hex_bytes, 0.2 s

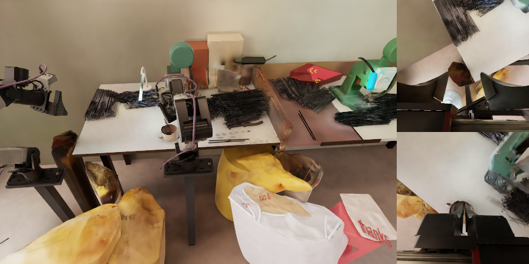R -149 733 865, -51 69 50, 72 3 69, 3. L -608 632 818, 30 65 70, 92 0 -39, 87. Camera 818, 0 68 73, 100 0 0

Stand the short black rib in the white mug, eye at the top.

8008008007FE8087FEFFF800800800800800800014
